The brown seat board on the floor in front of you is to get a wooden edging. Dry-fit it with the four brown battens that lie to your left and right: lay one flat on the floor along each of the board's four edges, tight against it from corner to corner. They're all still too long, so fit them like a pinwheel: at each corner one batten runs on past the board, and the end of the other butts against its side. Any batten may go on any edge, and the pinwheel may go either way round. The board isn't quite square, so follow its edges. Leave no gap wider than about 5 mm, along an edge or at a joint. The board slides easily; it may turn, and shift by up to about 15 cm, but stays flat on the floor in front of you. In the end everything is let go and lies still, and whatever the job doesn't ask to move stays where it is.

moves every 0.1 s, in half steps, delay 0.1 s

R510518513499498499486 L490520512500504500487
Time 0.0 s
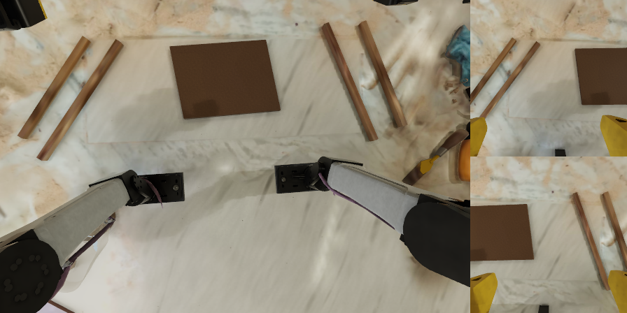C587 R568564312496588547600500508095 L428566301492589545599502513095

R518536527497496500486 L480538525500510500487
R534566550494492500493 L461572543499518499492
R545586568493490498500 L448592558499524499500
R557604583494484500500 L432616576500532500500
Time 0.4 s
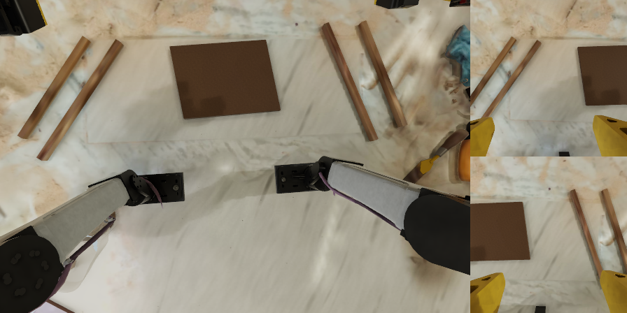C587 R572571315497590544600500507081 L424574303494590543599502511082

R563612592497482500500 L423626587504540502500
R573616597499480499500 L414632590507544502500
R577618595500478497500 L410630588510546502500
R580618590503478497500 L407630583511546503500
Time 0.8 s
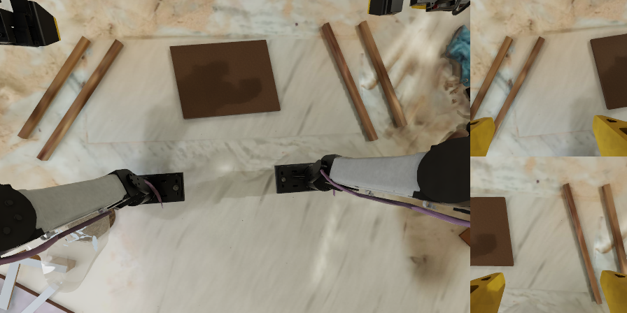C587 R584591327495593536599501512081 L411596314502592538600499497082

R583620584503478497500 L409632576511546503500
R586620576500478497500 L409636567511544503500
R589622573500478497500 L408636563511542503500
R593616572502478496500 L402630560511540503500
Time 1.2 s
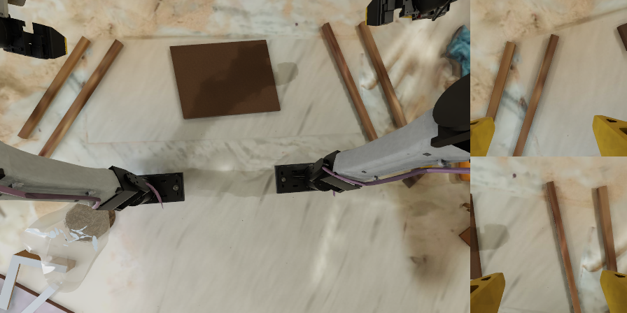C587 R599613338494595530598501519081 L396622323510593536598498479082

R593612569503480497500 L400628557514540503500
R592616562503480497500 L414624546511536503500
R591622555501480499500 L428622532508532500500
R581622542499482499500 L451606521507528499500
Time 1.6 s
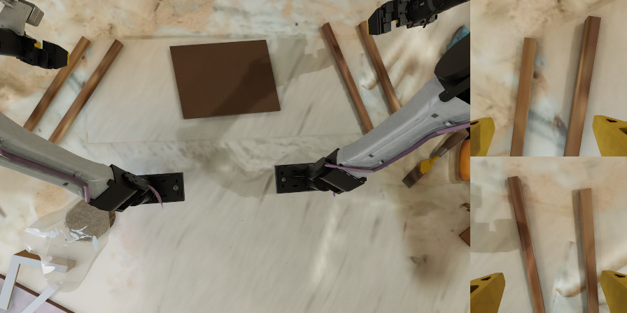C587 R615634347494596527597499525081 L379645331514592536593500464082

R570618533499484499500 L464592518506522497500
R552602522500486500500 L479572509506516497500
R539590518500488500500 L487560507506512494500
R525572512500490500500 L497546503504508493500
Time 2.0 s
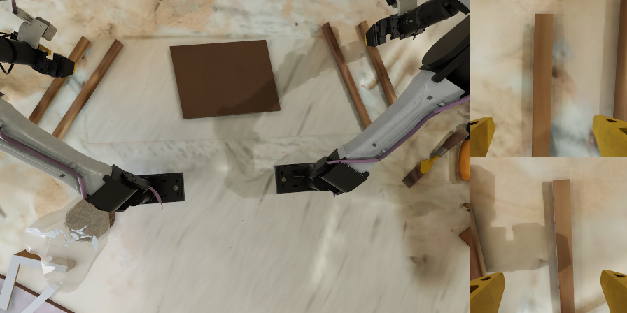C587 R627653352494597525595498530081 L373660333515592535590502456082

R517562509501492501500 L499538501504506493500
R507548504500494503500 L504530499502504493500
R504540504 L504524499502504493500
R501530501 L506518497502502493500
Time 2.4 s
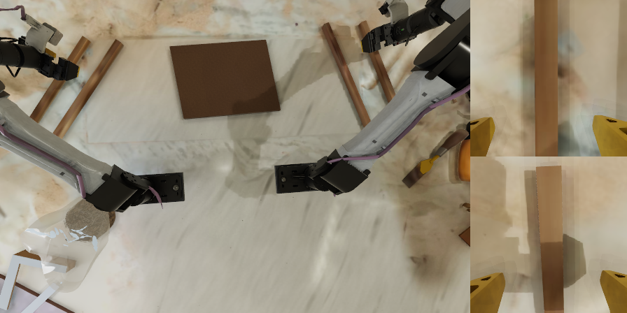C587 R630662353494597525594497533081 L372665334516592536588503453082

R499526499 L507514496502502493500
R497520497 L509512495502502490500
R496518496 L510512493499502490500
R494518494 L512512492499502490500
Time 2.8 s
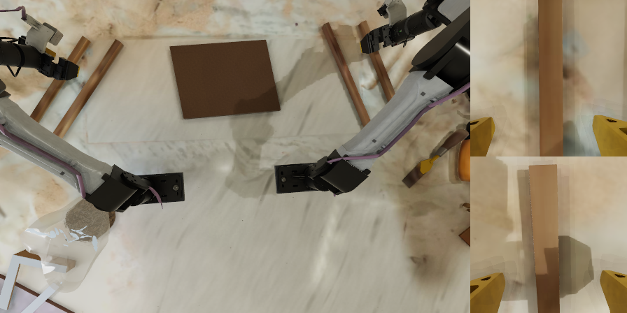C587 R631663354495597526594496534081 L371665335515592537588504453082

R494516494 L512512492499500490500
R493516493497498506500 L512512492499500490500
R493516493497498506500 L512514492499500490500
R493516493497498506500 L513514490499500490500
R493516493497500506500 L513514490499500490500
R493516493497500506500 L513514490499500490500
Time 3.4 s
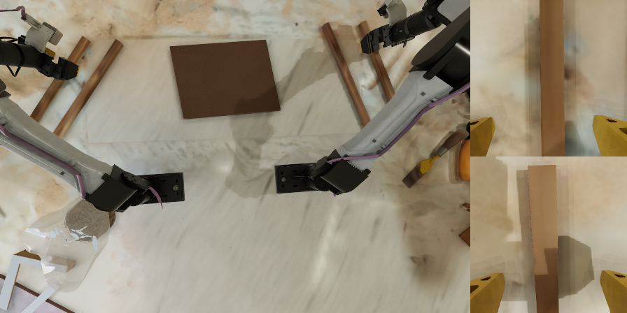C587 R631663354495596526594496534081 L371665335515592537588505453082

R494514494 L514514489497500489500
R493510496 L514514489497500489500
R494510497 L514514489497500489500
R494510497 L514514489497500489500
R494508497 L514514489497500489500
R494508497 L513514490497500489500
R494508497 L513514490499500490500
R494508497 L513514490499500490500
R494508497 L513514490499500490500
R494508497 L514514489497500489500
R494508497 L514514489497500489500
R493508496 L514514489497500489500
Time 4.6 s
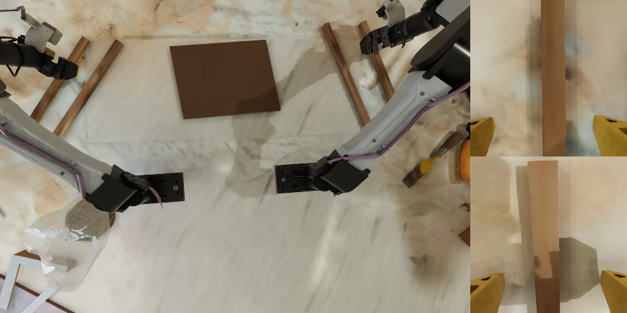C587 R631665354494597525594497534081 L370665335515592537588505453082

R493504496 L514514489497500489500
R494502497 L514514489497500489500
R494500497 L510512490499500490500
R497500497 L510510490499500490500
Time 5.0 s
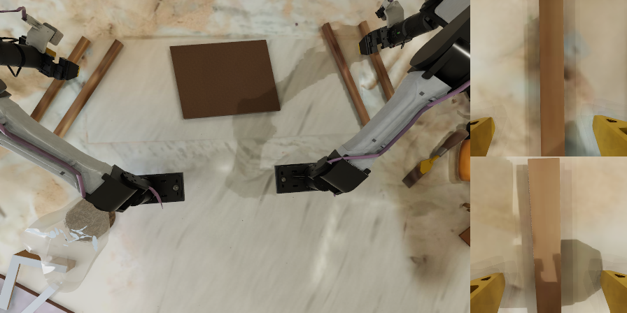C587 R630665354494597525594497534081 L371665335515592537588505453082

R497500497 L509508492500500492500
R496500498 L509508492499500493500
R496500498 L510508490497500491500
R496500498 L512510492497502491500
R496500498500500503478 L512508492497502491478
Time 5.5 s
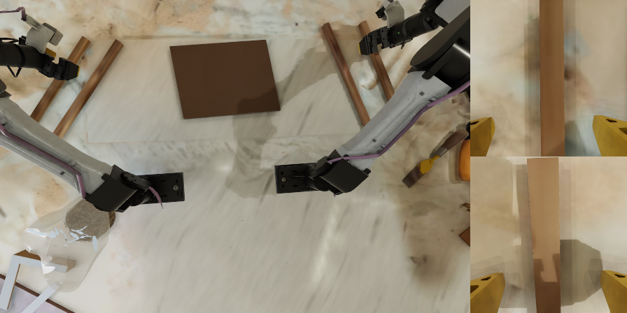C587 R631665354494597525594497534081 L371665335516591538588504453082

R496500498500500503478 L510506493499502493478
R496500498500500503460 L510506493499500493460
R496500498500500503460 L510506493499500493460
R496500498499500501460 L510506493499500493460
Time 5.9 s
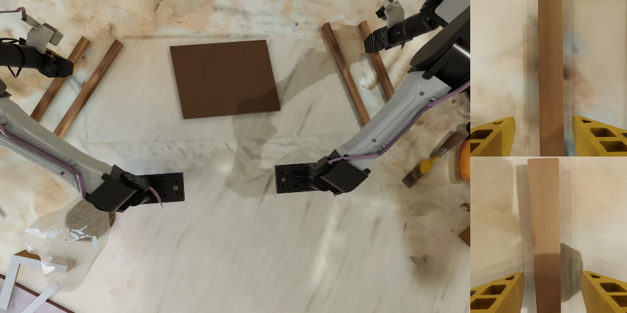C587 R631665354493597525594498534037 L371666335516591537588504453037

R497500497499500501473 L510506493499500493474
R499500499499500501482 L510506493499500493482
R499500499500500500482 L510506493499500493482
R499500499500500500482 L509506495499500493482
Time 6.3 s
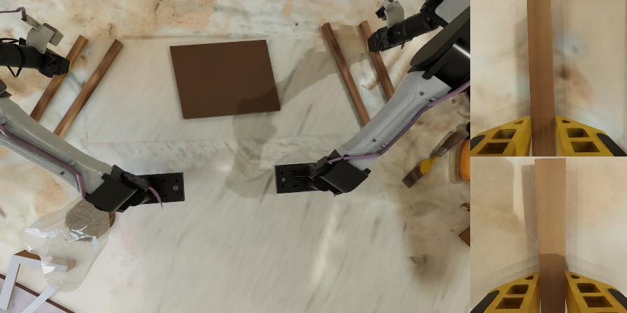C587 R630665354493597525594498534019 L371666335516591537588504453019

R499476499 L509482495499500493490
R497454497 L507458496
R481416507 L515422510500496497490
R467382515 L522386529501492501490
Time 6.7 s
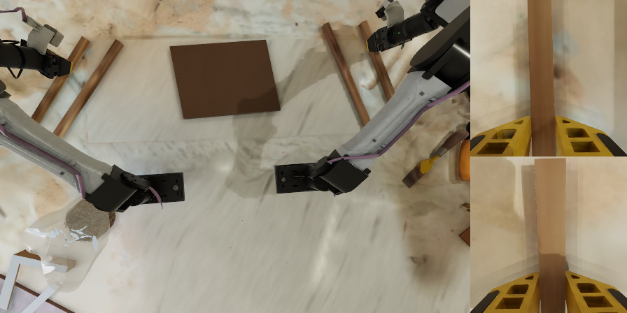C587 R630665353492597524594499534019 L373665333520591535588499453019

R427370539502504496490 L551376573503480506490
R387368567506506494490 L579372612505470509490
R348394576506508492490 L613402636505462511490
R330428565503512494490 L625434635504456510490
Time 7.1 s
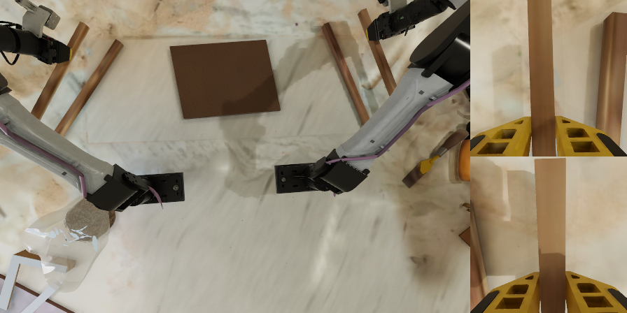C587 R619653358491597524594501534019 L382654342519591536591496460019

R335460541499518496490 L626460612501448510490
R349472533500522494490 L618470598501442510490
R358472531503524492490 L621466572504440510490
R356466532509524489490 L625458555507438513490
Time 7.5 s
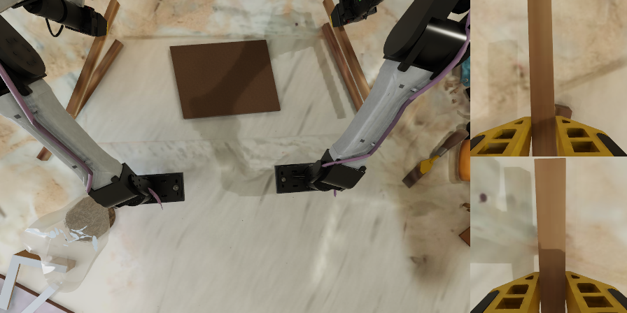C587 R589653364489598519594504532019 L409655357514593533597494475019

R352468530512522489490 L628454513510442513490
R348472526513522490490 L625446486514444514490
R362484521512522492490 L600444443518448513490
R378496517513522493490 L575442423521452513490
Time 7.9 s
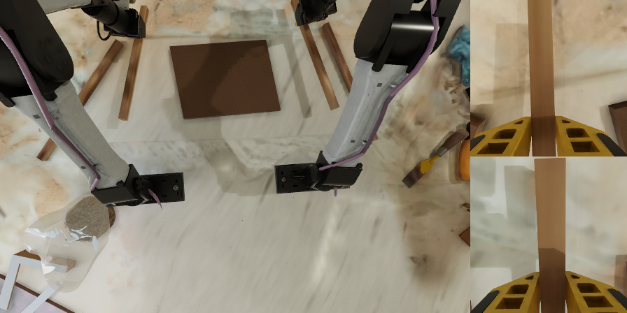C587 R561655366492598517596503528019 L435657352506596528600496495019

R408508516513520493490 L550448402524458513490
R432522512510518493490 L534452396525462512490
R460530513507516493490 L526468406525468512490
R477540511504514493490 L523484417525472509490
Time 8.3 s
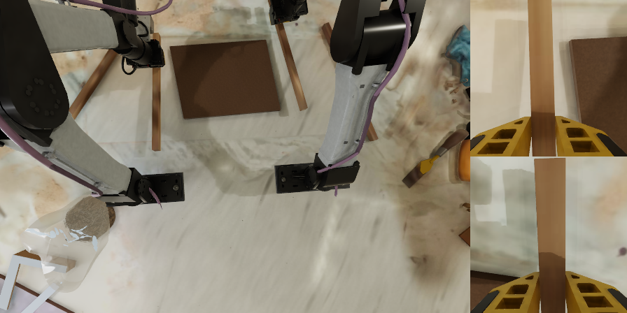C587 R544657367493597521597502524019 L447655328499596527599498510019

R488532511504510493490 L521504455525478509490
R493516515507508493490 L515520481524480508490
R494496520509504495490 L507518519525484509490
R494490520509504495490 L502518540524486508490
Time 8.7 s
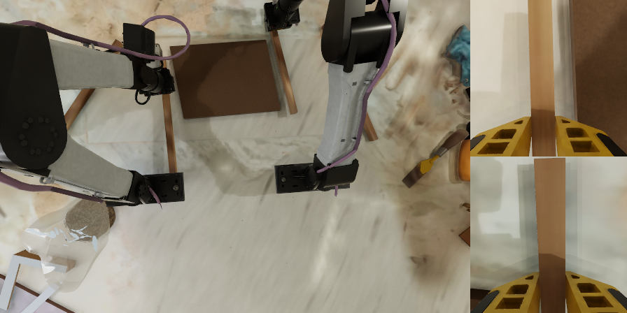C587 R542664366494598519598502520019 L452660313496596528598499518019

R497490517509502495490 L498514541520490509490
R498492513507502493490 L495506535517492509490
R497494511506502494490 L495494530515494507490
R498494510506502494490 L494492522513496507490
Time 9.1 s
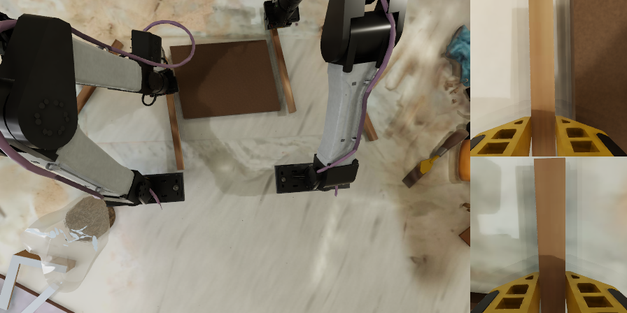C587 R542663367494598521598502519019 L452664316494594532598499521019

R497494508506502494490 L494490520510496507490
R496494510506502494490 L494490517510496507490
R496494510506502494490 L494490517508496509490
R497494508506500494490 L494490517508496509490
R497494508506500494490 L494490517508496509490
R497494508506500494490 L494490517508496509490
R496494510506500494490 L494490517508498509490
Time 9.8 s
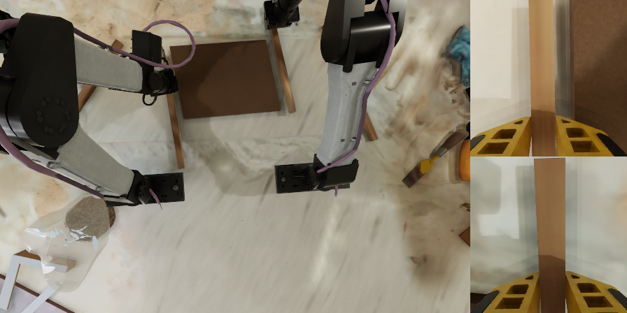C587 R542663367494598521598502519019 L452664316494594533598498522019

R497494508506500494490 L494490517510498507490
R497494508506500494490 L495490515508498506490
R498494507504502496490 L497490514507498504490
R500494506504502496490 L497492511506498503490
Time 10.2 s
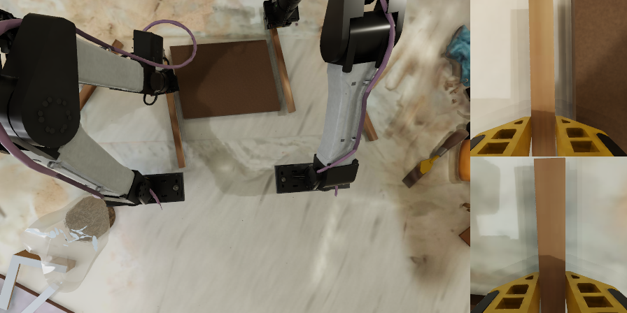C587 R542663368495598521598501519019 L452664317492594535598500522019

R500494506504502496490 L497492511
R498494504 L497492511
R498494504 L497492511
R498494504 L497492511
R498494504 L498492510
R498494504 L498492510
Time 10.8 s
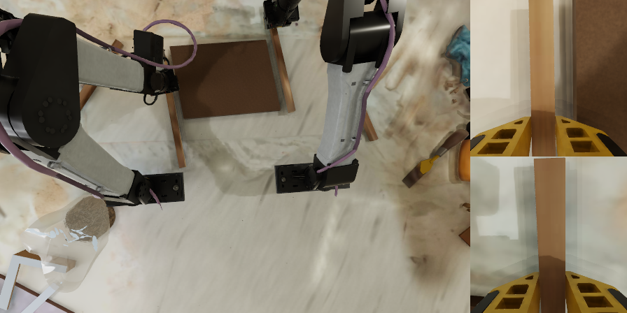C587 R542663368495597522598501519019 L452664317491593535597501523019

R498496504 L498494507
R498494504 L500494506
R498494504 L501494504
R498494504 L501496504
R498494504 L501496504
R498496504 L501494504
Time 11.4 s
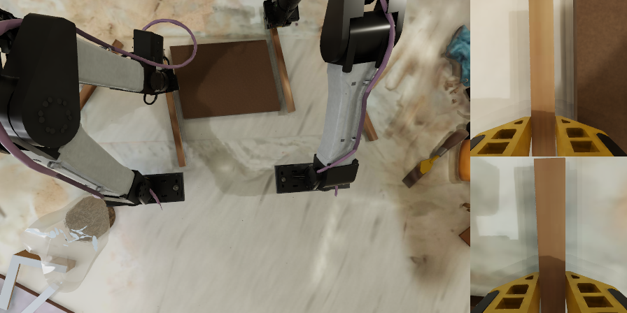C587 R542663368495597522598501519019 L452664318490593536597501523019

R498494504 L501496504
R500496503 L501496504
R501496501 L501494504
R501496501 L501496504
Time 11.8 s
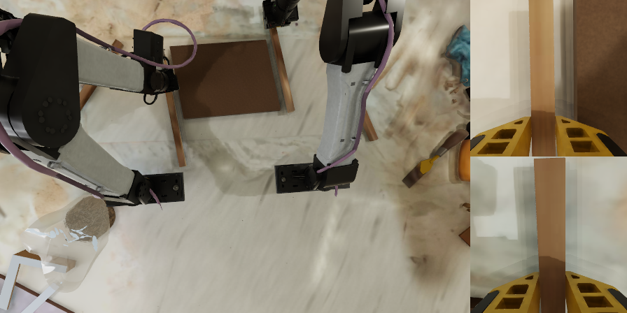C587 R542663368496597523598500519019 L452664318490593536597501523019

R501496501 L501496504
R500496500 L501496504
R490502504 L505498511
R480506508504500499490 L510500516
R481506509 L508502514
R478508512 L510506510501500501490
R481506515 L510508510
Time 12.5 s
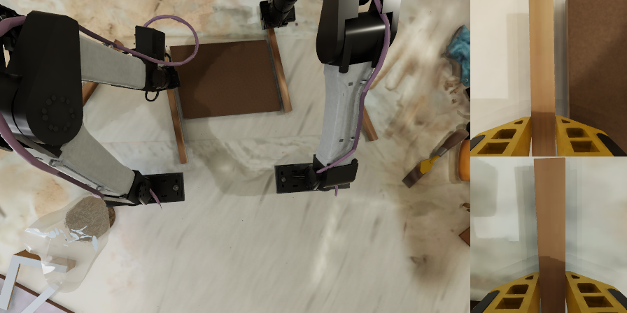C587 R539664368496597523598499519019 L453663321491592537597501523019

R488502517 L508508509
R490500512 L508506512503500500490
R493502507 L507506510
R493502507 L507506510
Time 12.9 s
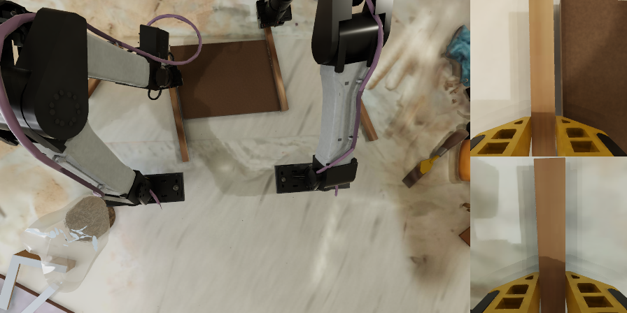C587 R537665370496597524598499519019 L454664322490592538597501523019

R494502506 L508506512
R494502506 L507504513
R497500503 L507504510
L506504506
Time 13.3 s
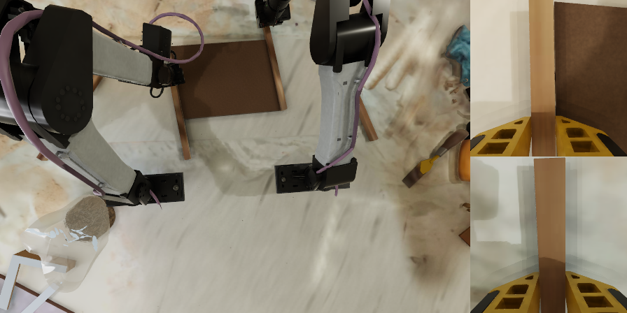C587 R536665371496597525598499519019 L455665324490592539597501523019

L504504502
L504504499
L504504499
L504502499
